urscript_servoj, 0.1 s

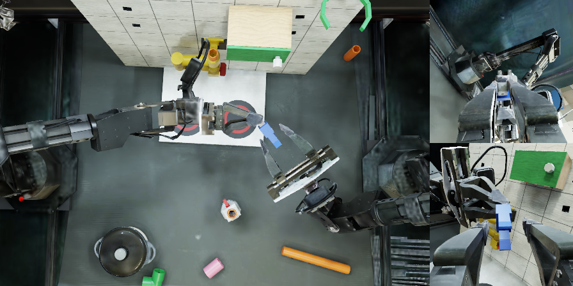R joints 21 1 52 -113 91 133, 74 -106 258, 74 62 25, 58 -78 23, 40. L joints 18 7 28 -153 38 88, 108 -74 269, 3 -100 1, -35 0 94, 11. Camera -2 0 949, 9 1 -100, 1 -100 -1
servoj([0.3604, 0.0161, 0.9150, -1.9716, 1.5970, 2.3198]) # right
rq_move(107) # right
servoj([0.3213, 0.1282, 0.4916, -2.6623, 0.6602, 1.5422]) # left
rq_move(213) # left

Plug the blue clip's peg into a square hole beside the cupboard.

servoj([0.3361, 0.0192, 0.9041, -1.9957, 1.5825, 2.3183]) # right
rq_move(105) # right
servoj([0.3193, 0.1045, 0.4937, -2.6677, 0.6742, 1.5489]) # left
rq_move(255) # left
